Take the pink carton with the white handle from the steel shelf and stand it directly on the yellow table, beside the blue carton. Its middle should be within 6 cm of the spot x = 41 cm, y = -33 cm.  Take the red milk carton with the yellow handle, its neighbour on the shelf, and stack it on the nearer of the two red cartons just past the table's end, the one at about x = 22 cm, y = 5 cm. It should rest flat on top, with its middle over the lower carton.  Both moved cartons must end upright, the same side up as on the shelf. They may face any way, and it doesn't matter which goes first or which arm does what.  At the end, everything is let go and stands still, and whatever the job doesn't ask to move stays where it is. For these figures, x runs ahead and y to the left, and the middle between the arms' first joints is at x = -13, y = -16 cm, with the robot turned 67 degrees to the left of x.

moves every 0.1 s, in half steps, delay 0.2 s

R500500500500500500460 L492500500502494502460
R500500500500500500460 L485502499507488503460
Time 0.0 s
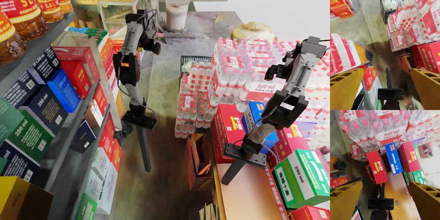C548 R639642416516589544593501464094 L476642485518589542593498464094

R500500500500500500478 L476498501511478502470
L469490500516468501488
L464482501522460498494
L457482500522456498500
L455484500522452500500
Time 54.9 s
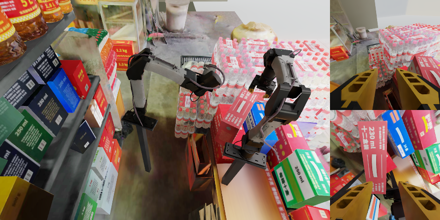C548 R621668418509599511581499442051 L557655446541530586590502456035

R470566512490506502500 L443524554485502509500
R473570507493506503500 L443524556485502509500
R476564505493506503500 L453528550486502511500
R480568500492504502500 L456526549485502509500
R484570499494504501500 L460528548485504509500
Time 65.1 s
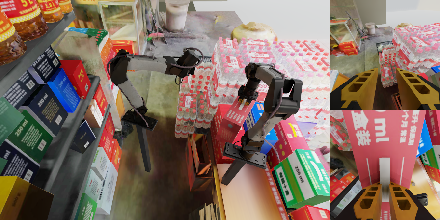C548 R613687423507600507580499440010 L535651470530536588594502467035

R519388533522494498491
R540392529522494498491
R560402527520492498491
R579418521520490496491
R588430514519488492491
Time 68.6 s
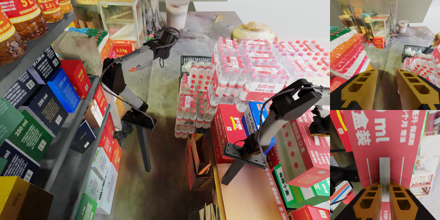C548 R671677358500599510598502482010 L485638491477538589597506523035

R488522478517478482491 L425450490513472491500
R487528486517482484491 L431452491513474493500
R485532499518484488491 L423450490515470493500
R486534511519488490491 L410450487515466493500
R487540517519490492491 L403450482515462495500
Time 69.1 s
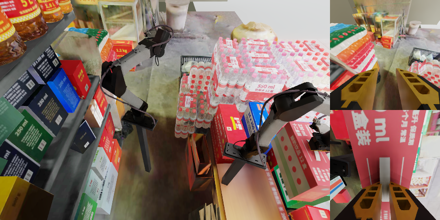C548 R669688346501599510599500489010 L472637491463537585592506538035

R491544518519490494491 L403450480515462495500
R493552518520494496491 L417454481516468497500
R494562520520494496491 L428456483516472497500
R492574522520496500491 L436458484514474497500
R491556526521496502491 L453462487514480497500
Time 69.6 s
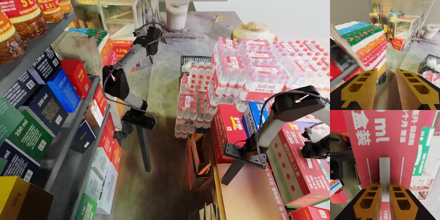C548 R667701344501600510600499492010 L454635489444536575581505558035

R485556529521496502491 L453462487514480499500
R488562531520496500491 L446460484514478499500
R488568531520496500491 L442460483514476499500
R488574531521498502491 L438464485514474499500
R484574532521498502491 L435466488513472502500
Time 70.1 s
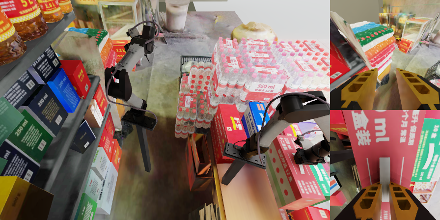C548 R666716343500599510600500493010 L444634487434535567572504569035

R482564532521498504491 L443468489511476502500
R476568533522498506491 L442474487507474505500
R474572534521498504491 L436476486505472505500
R472558534521498504491 L447476488505476505500
R468560535522498506491 L443478478505476505500
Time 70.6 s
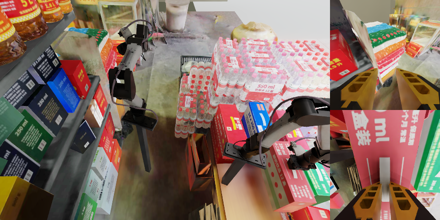C548 R666732343500599510600500493010 L432633485423533555559502581035

R466566535522498506491 L435478470505472505500
R462578538522498508491 L424482455503466507500
R457578539522498510491 L425486447502466508500
R455548539522498510491 L450490461501476506500
R460544538522498508491 L453488454502478508500
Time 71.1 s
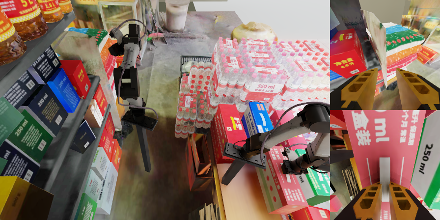C548 R666746343500599510600500493010 L418633480413532539542502591035

R470546534521498504491 L446484443503474507500
R470540534521498504491 L455482447503478507500
R480534532521498502491 L455480445503476507500
R492532530520498500491 L448482441503474507500
R490526531520498500491 L458486449502478508500
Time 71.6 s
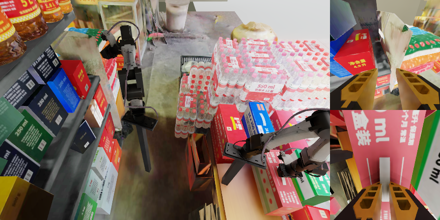C548 R666755343500599510600501493010 L409633472408530526527502596035

R492522530520498500491 L462486450501480506500
R493516530520498498491 L462486450501482506500
R492514530520498498491 L467486457501484506500
R483514530519498503491 L474488462501488506500
R473510530517498505491 L478490468501490504500
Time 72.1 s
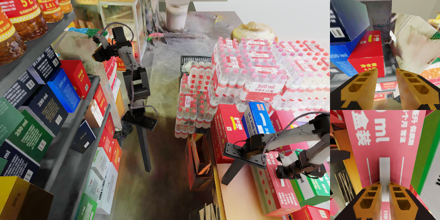C548 R667760343501599510600500493010 L399632462404527510511502599035

R465512529518498507491 L478490468501490504500
R463508529518498507491 L486490478501494504500
R461510528516498509491 L490490481
R458510526514498510491 L490490481500496502500
R458512524512498510491 L490488480
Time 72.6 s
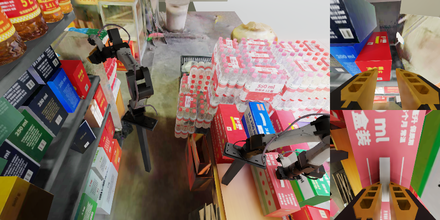C548 R667762343500599510600500493010 L395633458403526504505502600035

R458514524512498510491 L493484487503496504500
R455514523510498510491 L497482494
R455514523510500510491 L498480500501500504500
R456512525510500510492 L498480500
R456510525510500510492 L498480500
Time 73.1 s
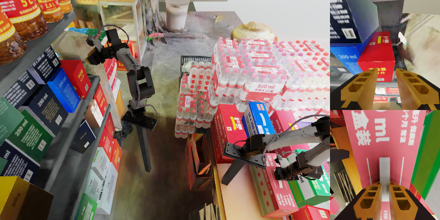C548 R666764343499600509600502493010 L393633456403526502503503600035

R455508523512500512492 L498478498
R455508523512500512493 L500478498
R458508524512500510493 L500480498
R460508524512498510493 L500480498
R456508525512498510493 L500480498
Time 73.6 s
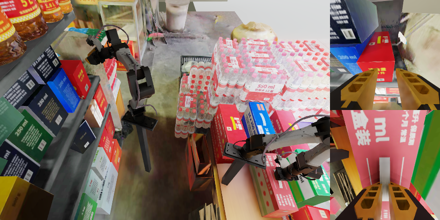C548 R666764342499600509600502493008 L393633457403526502503504600035

R458508524512500510493 L500480498
R456508527512498510493 L500480498
R456508527512498510493 L499480496
R456508525512500510493 L499482496
R456508525512500510493 L499488496
R456508525512500512493 L499492496
R456508525512498510493 L499492496
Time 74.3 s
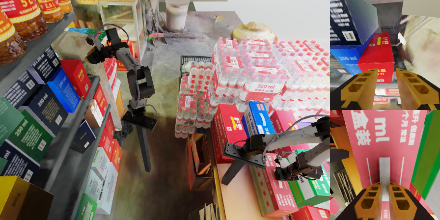C548 R666764342499600509600502493008 L393631457403525502503504600035

R458508524512498510493 L499492496
R456508525512498510493 L499492496
R456508527512498510493 L499492496
R456508527512498510493 L499492496
R456508525512498510493 L499492496
R456508525512500512493 L499492496
R456508525512500510493 L499494496
R458508524512498510493 L502496498
R456508525512498510493 L502498498
R456508527512498510493
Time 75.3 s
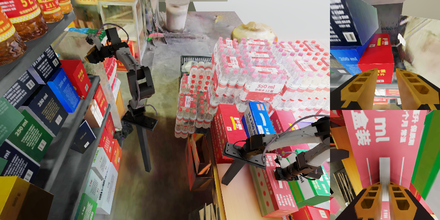C548 R666764342499600509600502493008 L393631457403524502503503600035

R456508527512498510493
R456508525512500510493
R437512532516498517538
R420514542519498523538
R422518541518498521524
R415522543518498521500
R414520541518498521500
R411520544519498523500
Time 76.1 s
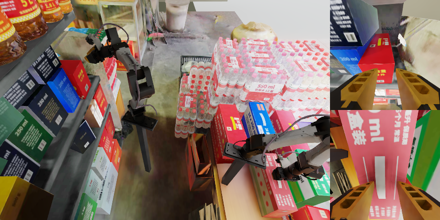C548 R667763342499600509600501493045 L393630456403524502502503600035

R412502541517498523500
R412482539516498521500
R419456536514500520500
R423444533514500520500
R423462533514500520500
R429466532514500518500
R429464534514500520500
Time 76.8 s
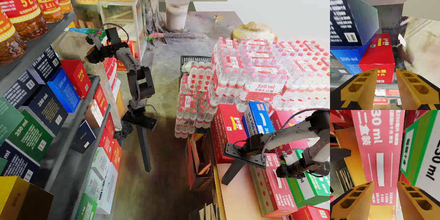C548 R669750341503600508600498493045 L393630456403524502502503600035

R437454532514500518500
R443472531513500516500
R451478532513502516500
R454476535513502516500
R462466536513504514500
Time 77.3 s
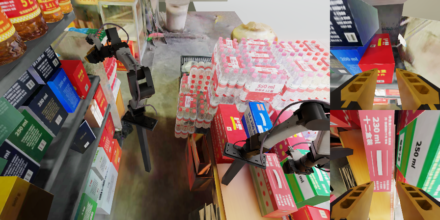C548 R669736341504600507600496493045 L393630456403524502502503600035

R470462534514504511500
R466460537514506511500 L488504500
R461458542517506513500 L476508503500498498500
R462454546517508513500 L467514506
R465480541517506515500 L474518511495502495500
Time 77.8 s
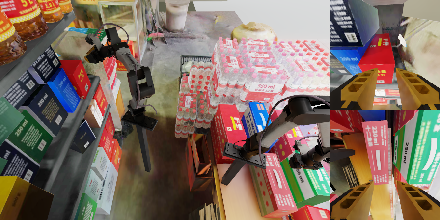C548 R671720343507600507599493490045 L392630455403523500501501600035

R467482541517508515500 L465514511495504495500
R462478544519508517500 L452508507495502497500
R464462548519510515500 L440504505496502499500
R471478542517508513500 L455506509495504497500
R474482544519508515500 L455506509493506497500
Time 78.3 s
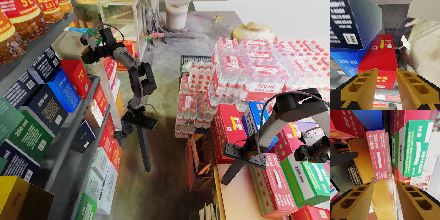C548 R671705345510599507598491484045 L384630454403523497496499600035

R466480547520510519500 L447502508496504499500
R469466553519510515500 L434502507
R476482545519508513500 L451508509495506497500
R475488552519510515500 L449512510495506497500
R469488561522510520500 L443510509496506499500
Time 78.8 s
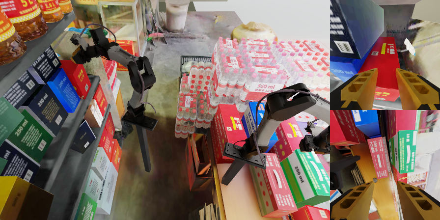C548 R672690349516598509597486478045 L374630453403523494494500600035

R468476569522512520500 L430512507495504497500
R473470574523514516500 L428516506493506495500
R474474576524516518500 L428512506495508497500
R472478579524516520500 L428510506496510499500
R475482580524516520500 L430510507495510497500
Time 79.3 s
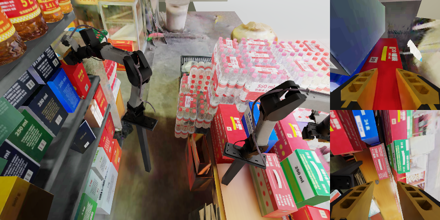C548 R670676359518598513595486472045 L362630451403523492491499600035

R475484582524516520500 L430514509495510497500
R475484582523518522500 L432512509495510497500
R475486584523518524500 L432514507495508497500
R478490586521518524500 L432512505497508496500
R479498579519518525500 L438512506497508496500
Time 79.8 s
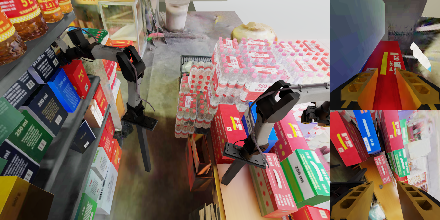C548 R668663372522595520592486463045 L349631450403524492492500600035

R482508577515520526500 L436516504497508496500
R484516576510520529500 L429518503497508494500
R488526565506518529500 L438538504496510489500
R493538550502516530500 L454554503495508483500
R495550536498514531500 L467560500494508481500
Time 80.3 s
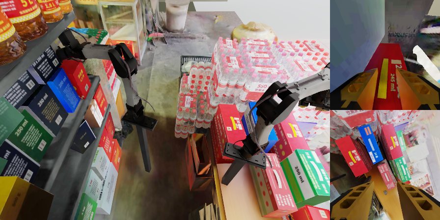C548 R666652387527592528588488455045 L337632449404526494494499600035

R495552529498510531500 L471552497495506483500
R495552525495506529500 L475546497495504485500
R494554523495504529500 L479542496496504489500
R494556523495502527500 L481540496498502488500
R494558522495502527500 L483544495498502488500
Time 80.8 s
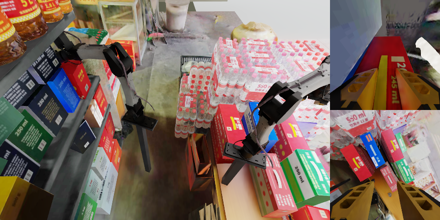C548 R666650391528592529585491448045 L333639450406534496496502600035

R494556522493502528500 L481548496497502486500
R497558517493500526500 L483548495496502489500
R494560513495500527500 L489544494496500491500
R492564510495498527500 L495544495494498491500
R492564510495498527500 L495544493494498491500
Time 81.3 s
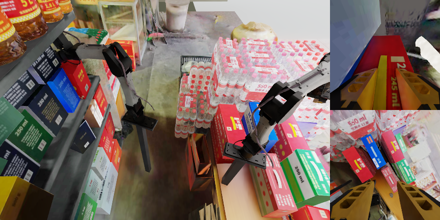C548 R666649393528591529584491446045 L333639450407536497498502600035

R492564510495498527500 L495544493494498491500
R492564510495498527500 L495544493494498491500
R492564510495498527500 L495544493494498491500
R492564510495498527500 L495544493494498491500
R492564510495498527500 L495542493494498491500
R492562510495496525500 L495542495496498491500
R491548508496498521500 L495542495496498491500
R491534506499498515500 L495540495496498491500
R491532506499498515500 L495540495496498491500
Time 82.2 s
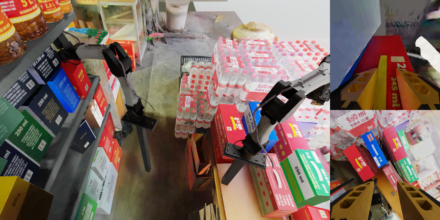C548 R666653393523593528584495446045 L333639450407536497498502600035

R491532506499498515500 L495540495496498491500
R491532506499498515500 L495540495496498491500
R491532506499496515500 L495540495496498491500
R493532505499496515500 L495538495496498491500
R493532505499498515500 L495538495496498491500
R493532505499498515500 L495538495496498491500
R493532505499498515500 L495538495496498491500
R493532505499498515500 L495538495494498491500
R493532503498498513500 L495538495494498491500
R493532503496498513500 L495538495496498491500
R495526505498498511500 L495540495496498491500
R497522505498498511500 L495538495496498491500
R497522505498498511500 L495538495496498491500
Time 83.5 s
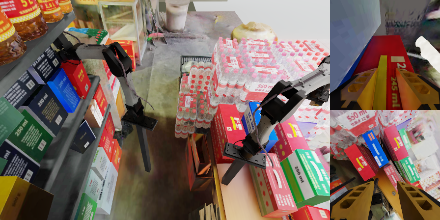C548 R665654393521594528584497446045 L333639450407536497498502600035

R497522505498498511500 L495538495496498491500
R496520503500498508500 L495538495496498491500
R494518503500498508500 L495538495496498491500
R494518503500498508500 L495538495496498491500
R494518503500498508500 L495538495494498491465
R494518503500498508500 L495538495494498491465
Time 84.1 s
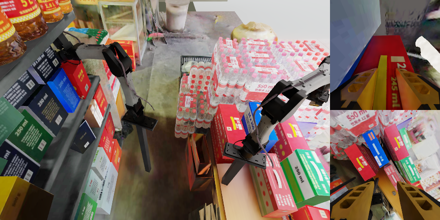C548 R665655394520594528584498446045 L333639450407536497498502600035

R496518503498498509500 L497542505496506491486
R496516503497498507500 L498542511498506490489
R498512500 L498542511498506490491
R496510501 L498542509498504490491
R496510501 L498542509498504490491
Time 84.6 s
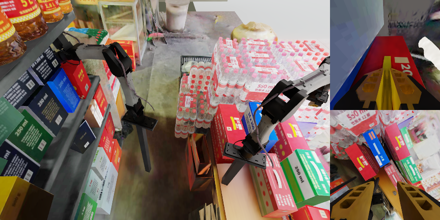C548 R665656394519594528585499447045 L332639448406535494495503600010

R496510501 L498542509498504490491
R496508501 L498542509498504490491
R498508500 L498542509498504490491
R498508500 L498542509498504490491
R498508500 L498542509498504490491
R498508500 L498542509498504490492
R498508500 L501516506499504496492
R496508501 L503490506503502504492
R496506501 L507464503504502509492
R496504501 L510438500507502517492
L512414498508500523492
L516388497512500528492
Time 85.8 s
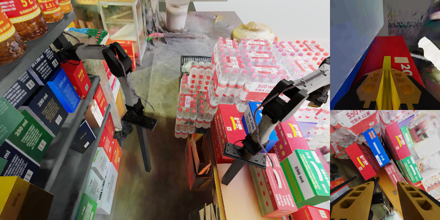C548 R665657394517595527585500447045 L332639448406535494495503600009

L516390497512500528492
L516390497512500528492
L516390497512500528492
L516390497512500528492
L516390497512500528492
L516392497512500528492
L516396497511500526492
L516398497511500526492
L517400495509500525492
L517402493506500523492
L517402493506500523492
L517402493507500525492
L517400493507500525492
L517402493506500523492
L517402493506500523492
L517400493507500525492
L517400493507500525492
L517402493506500523492
L517402493506500523492
L517400493507500525492
L517402493507500525492
L517402493507500525492
L517402493506500523492
L517402493506500523492
L517402493507500525492
L517402493507500525492
L520402488505500524492
L521402482502500522492
L521402484502500522492
L521402484503498524492
L521402484503498524492
L521402484503498524492
L521402484503498524492
L521402484503498524492
L521402484503498524492
L521402484503498524492
L521404484502498522492
L521406484502498522492
L521406484504498522492
L521408484504498522492
L521406484504498522492
L521406484504498522492
L521406484504498522492
L519408484504498522492
L520404486505498524492
L518404488506498523492
L518404488506498523492
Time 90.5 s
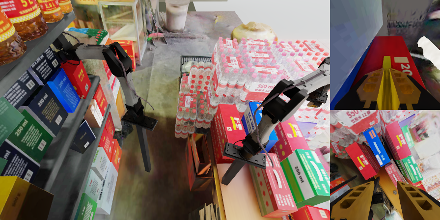C548 R665657394517595527585500447045 L332639448407535496497504600008

L518404488506498523492
L518404488506498523492
L520404488506498523492
L520404488506498523492
L518406488506498523492
L518406488506498523492
L518406488506498523492
L518406488506498523492
L518406488506498523492
L518408488506498523492
L516410487506496523492
L516410487508496523492
L516410487508496523492
L525412491510498522492
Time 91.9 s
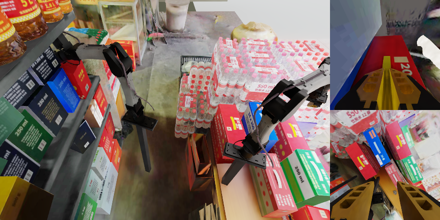C548 R665657394517595527585500447045 L333639448407536497498505600008

L534416496510502522492
L543422502512504520493
L551428509514504520492
L555428512514502520493
L555428512516500519493
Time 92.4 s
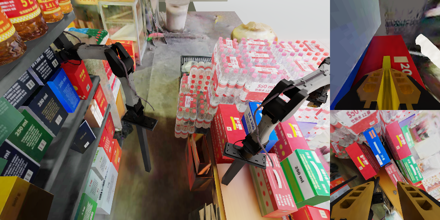C548 R665657394517595527585500447045 L336638448407537499501505600008

L561432519518500519493
L562436525520500519493
L568442528520498519493
L572448527520496519493
L581450527519498517493
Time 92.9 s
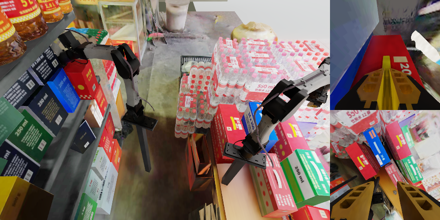C548 R665657394517595527585500447045 L346638451407538501503506600008

L584454527517500515493
L584454525517502515493
L584460523515502513493
L555458512515498513492
L554462506515496513492
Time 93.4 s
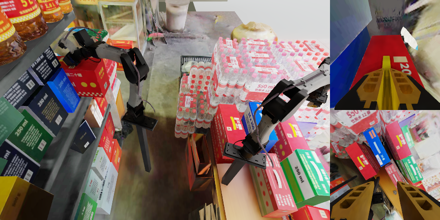C548 R665657394517595527585500447045 L364637458408538508511505599008

L560466503512496512492
L546466495512494512492
L553442490515500513492
L557418487517504515492
L567386487519512517492
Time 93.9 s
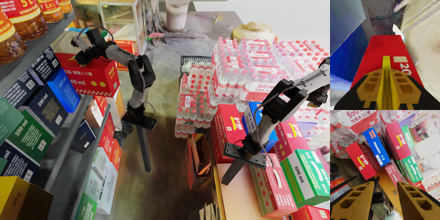C548 R665657394517595527585500447045 L378637459409539516520505598009

L574362492522522520492
L571356501522530518492
L567348512522536518492
L541362521526526519492
L539370521526526517491
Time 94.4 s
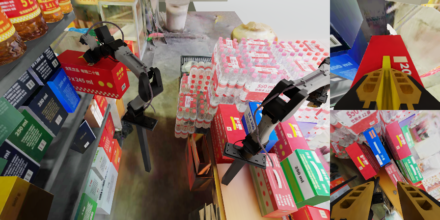C548 R665657394517595527585500447045 L396627453414542530535505593009

L539386521521528512491
L529410525516524507491
L538416527513530506491
L541412531515534505491
L526414538518530507491
